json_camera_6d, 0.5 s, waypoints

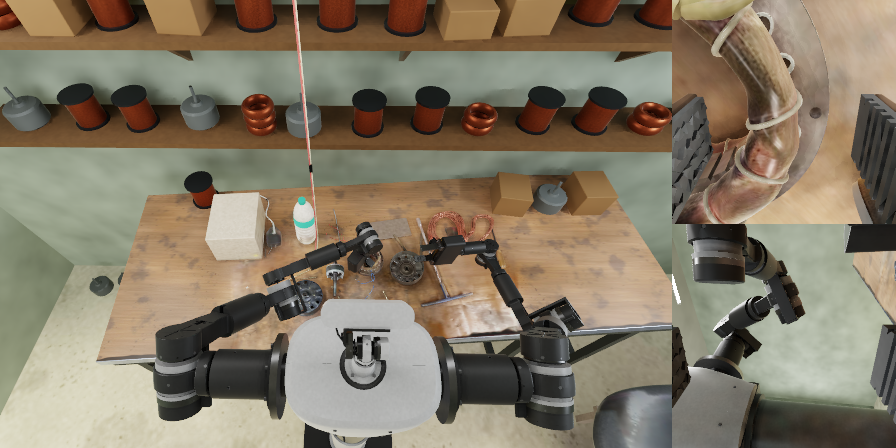R 307 107 1293, -98 9 -20, -11 58 80, 68. L 103 170 1478, 3 55 84, -60 68 -42, 50. Camera 1380, -1 -57 -82
{"right": {"position": [0.307, 0.107, 1.293], "rotation": [-0.188, -0.807, 0.561, -0.111, 0.584, 0.804], "gripper": 0.068}, "left": {"position": [0.103, 0.170, 1.478], "rotation": [0.801, 0.490, -0.344, -0.598, 0.680, -0.425], "gripper": 0.050}}

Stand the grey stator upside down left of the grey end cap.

{"right": {"position": [0.307, 0.107, 1.293], "rotation": [-0.188, -0.807, 0.559, -0.112, 0.583, 0.804], "gripper": 0.068}, "left": {"position": [0.106, 0.157, 1.452], "rotation": [0.797, 0.491, -0.352, -0.603, 0.678, -0.421], "gripper": 0.050}}
